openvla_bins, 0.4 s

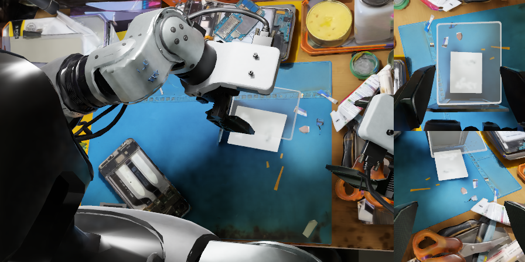R 184 7 654, -60 -16 79, 45 -88 16, 81. L 72 -33 680, 65 38 66, -29 92 -26, 64. Camera 729, -26 -29 -92

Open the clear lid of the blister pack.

128 128 128 128 128 128 255 132 129 128 128 128 128 161
